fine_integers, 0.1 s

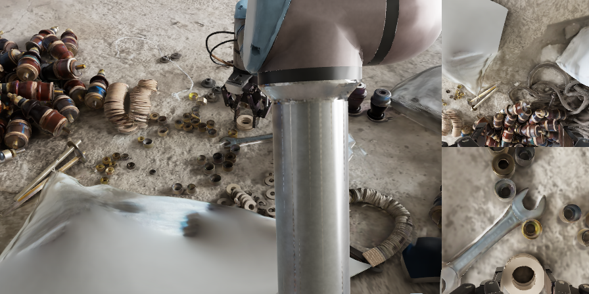R 683 -321 19, -1 0 -100, 72 70 0, 50. L 366 362 413, 48 -1 -88, -1 100 -2, 88. Camera -118 0 714, 70 -22 -68, -30 -95 0
68339,-32129,1887,-12198,-28889,41,4986,36562,36244,41297,-178,26463,-222,8757

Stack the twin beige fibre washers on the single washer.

68355,-32528,4816,-12204,-28906,40,6178,36562,36244,41297,-178,26463,-222,8760
